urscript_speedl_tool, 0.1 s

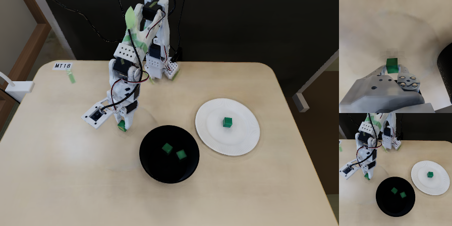R -98 418 232, -13 95 -27, 81 -5 -59, 20. Camera 456, 3 84 54, 100 -4 0

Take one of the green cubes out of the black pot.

speedl(in_tool([-0.005, 0.003, 0.014, -0.01, -0.04, 0.00]), a=5)
rq_move(255)
